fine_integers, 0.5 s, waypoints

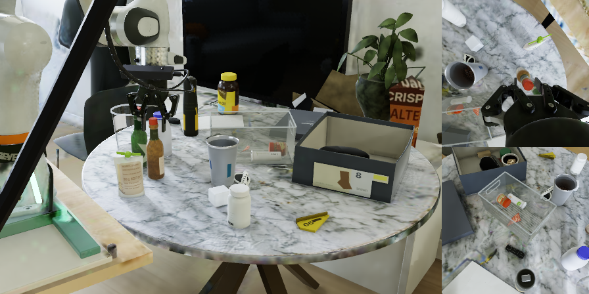R 368 87 148, -10 -10 -99, -72 70 0, 52. Camera -216 -1016 596, 55 75 -38, 81 -59 0
36815,8697,14771,11694,-27778,806,5204

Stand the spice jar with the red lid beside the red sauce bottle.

38765,8355,21190,11481,-27765,815,5204
